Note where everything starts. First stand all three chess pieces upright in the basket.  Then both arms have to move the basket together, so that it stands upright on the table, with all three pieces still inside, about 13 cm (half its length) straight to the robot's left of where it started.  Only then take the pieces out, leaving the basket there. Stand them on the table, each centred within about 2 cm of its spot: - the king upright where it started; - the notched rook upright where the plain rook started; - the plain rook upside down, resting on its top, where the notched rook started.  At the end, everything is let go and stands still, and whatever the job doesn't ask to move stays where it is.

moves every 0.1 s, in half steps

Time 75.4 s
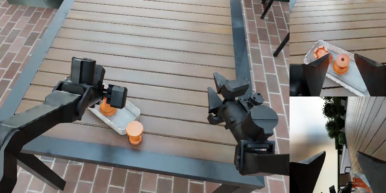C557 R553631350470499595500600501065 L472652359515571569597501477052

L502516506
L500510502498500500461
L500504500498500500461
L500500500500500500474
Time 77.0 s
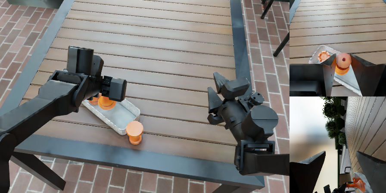C557 R553631350470499595500600501065 L472643360515571568597501477024

L500474498
L500468500
L500470500
L500468500
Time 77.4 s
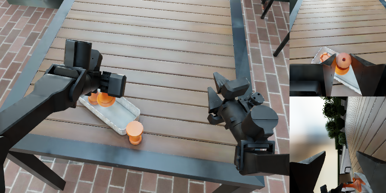C557 R553631350470499595500600501065 L472638360515571568597501477024

L500466500
L500468500
L500470500
L500480500
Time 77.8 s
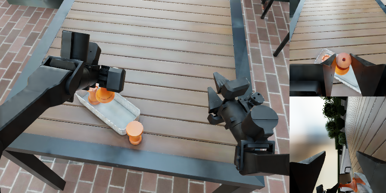C557 R553631350470499595500600501065 L472632360515571569597501477024

L500480500
L500474500
L500468498
L500468500
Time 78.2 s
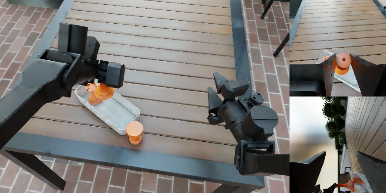C557 R553631350470499595500600501065 L472627360515571569597501477024

L500478500
L500488500
hold
hold
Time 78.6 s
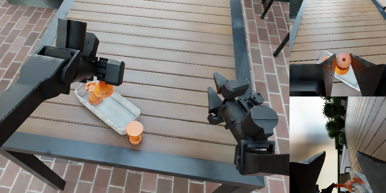C557 R553631350470499595500600501065 L472625360515571569597501477024

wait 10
L515502489500504500490
L553506456500516500490
L598512413500528500490
L625522372498538502490
